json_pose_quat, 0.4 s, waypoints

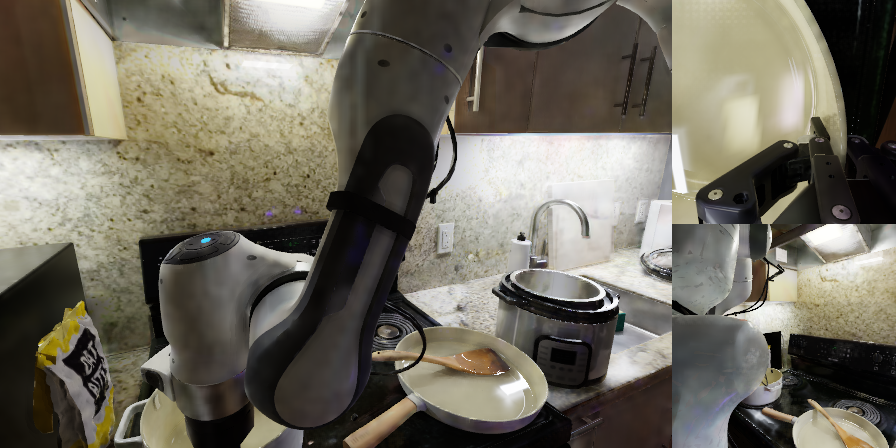R 352 404 58, 11 0 -99, -99 9 -11, 7. Camera -10 425 490, 87 -44 -23, -45 -89 -2
{"arm": {"position": [0.352, 0.404, 0.058], "rotation": [0.039, -0.673, 0.738, -0.038], "gripper": 0.007}}

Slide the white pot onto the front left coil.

{"arm": {"position": [0.352, 0.405, 0.055], "rotation": [0.043, -0.675, 0.735, -0.049], "gripper": 0.000}}
